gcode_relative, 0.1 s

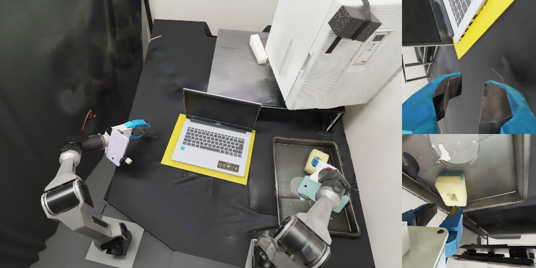R 331 -496 104, 56 -25 -79, 41 91 1, 35. L 448 240 90, 59 -60 -54, -38 38 -84, 28. Camera -111 -40 969, 53 3 -85, 8 -100 1

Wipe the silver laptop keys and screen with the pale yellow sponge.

T1 G91 G1 X0.5 Y-0.6 Z-3.9 A0.3 B0.1 C-0.2 S74.8
T2 G91 G1 X0.0 Y0.0 Z0.0 A0.0 B0.0 C0.0 S27.8
